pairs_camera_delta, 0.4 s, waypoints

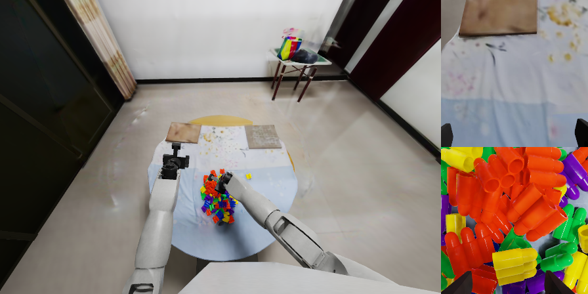R -10 283 993, -29 47 84, 42 -72 55, 53. L -245 59 823, -11 -26 96, 99 10 14, 89. Base. Camera 1044, 0 -60 -80

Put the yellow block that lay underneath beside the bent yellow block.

R: position x=+1 y=-2 z=+1 rotation rx=-0.1 ry=+0.2 rz=+0.1 grip=+1 | L: position x=+0 y=-1 z=-1 rotation rx=+0.2 ry=+0.1 rz=+0.0 grip=-1 | base forward=+0 left=+0 turn_left=+0.0
